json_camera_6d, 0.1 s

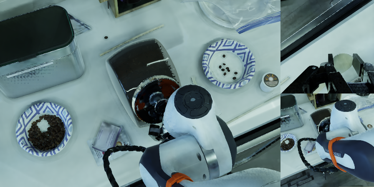R 87 126 1066, -2 33 94, -98 -17 4, 39. Camera 1118, 0 -33 -94
{"arm": {"position": [0.087, 0.126, 1.066], "rotation": [-0.175, 0.927, -0.332, -0.984, -0.172, 0.038], "gripper": 0.039}}

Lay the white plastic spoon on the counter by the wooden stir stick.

{"arm": {"position": [0.138, 0.117, 1.067], "rotation": [-0.020, 0.944, -0.330, -1.000, -0.026, -0.013], "gripper": 0.000}}
